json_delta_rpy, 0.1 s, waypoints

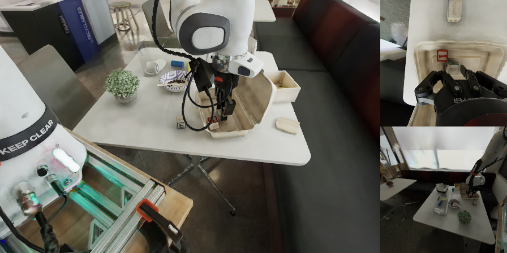R 423 -233 33, 0 0 -100, 77 64 0, 50. Camera -40 -398 442, 60 38 -70, 51 -86 -2

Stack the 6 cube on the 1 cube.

{"arm": {"rotation": {"roll": 0.0, "pitch": 0.3, "yaw": -0.5}, "grip": 0.11}}
